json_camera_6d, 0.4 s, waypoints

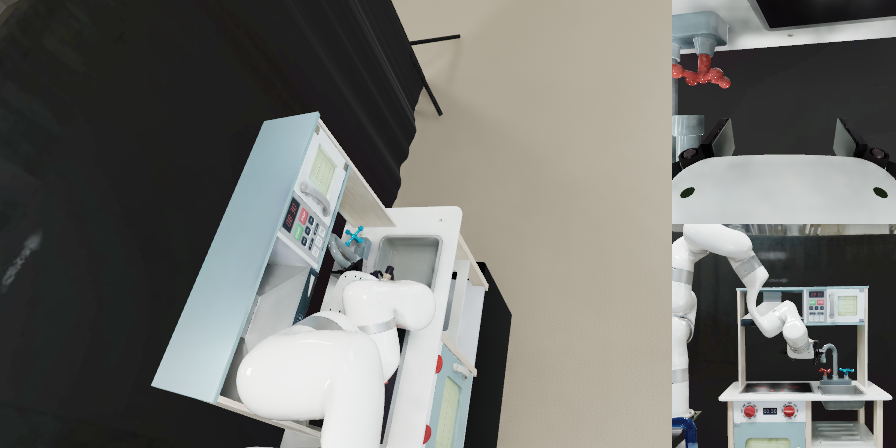R -21 151 972, -52 8 85, -41 85 -33, 89. Camera 888, -46 -50 -73
{"arm": {"position": [-0.021, 0.151, 0.972], "rotation": [0.750, 0.522, 0.407, -0.413, 0.850, -0.328], "gripper": 0.089}}

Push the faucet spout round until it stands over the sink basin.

{"arm": {"position": [-0.011, 0.134, 0.975], "rotation": [0.751, 0.519, 0.408, -0.411, 0.851, -0.327], "gripper": 0.089}}
